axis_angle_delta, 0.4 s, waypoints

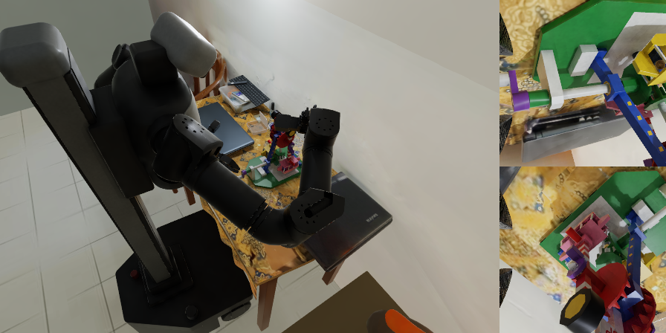R 473 -124 215, 26 37 -89, 56 69 45, 37. L 253 35 47, 56 -74 -37, -10 -50 86, 55. Camera -62 -707 959, 30 60 -74, 89 -45 0

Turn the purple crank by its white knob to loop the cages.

right rotation: -0.56 0.44 0.71 0.1; gripper: 3.8
left position: -2.4 -0.1 -0.6; rotation: -0.03 0.93 0.36 7.0; gripper: 5.5
